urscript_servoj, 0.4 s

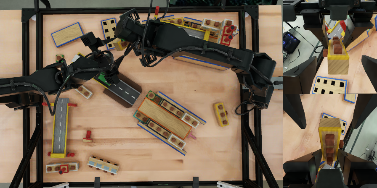R joints -19 124 112 -49 10 128, 211 32 146, 33 37 -87, 79 40 47, 31. L joints 14 82 47 4 -27 17, 165 81 181, 61 -65 -46, -79 -41 -46, 60. Camera -3 -2 851, 2 0 -100, -1 -100 0
servoj([-0.3292, 2.1678, 1.9582, -0.8591, 0.1816, 2.2390]) # right
rq_move(155) # right
servoj([0.2461, 1.4332, 0.8202, 0.0745, -0.4649, 0.2978]) # left
rq_move(63) # left

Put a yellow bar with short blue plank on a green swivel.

rq_move(255) # right
servoj([0.2897, 1.5469, 0.8563, 0.1650, -0.4294, 0.3290]) # left
rq_move(65) # left
